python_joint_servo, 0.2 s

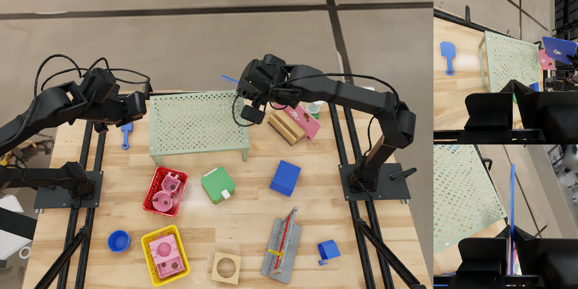R joints -21 97 96 -56 27 -12, 229 -103 263, 61 28 -74, 78 -39 49, 4. L joints 35 58 65 -57 4 -61, 146 234 255, 31 -54 -78, 0 -82 57, 0. Camera -308 7 1020, 43 0 -90, -2 -100 -2
right.servo_j([-0.370, 1.697, 1.674, -0.975, 0.480, -0.202])
right.gripper.move(0.004)
left.servo_j([0.613, 1.019, 1.126, -1.002, 0.067, -1.070])
left.gripper.move(0.000)

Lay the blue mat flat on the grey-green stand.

right.servo_j([-0.207, 1.933, 1.852, -0.924, 0.679, -0.348])
right.gripper.move(0.000)
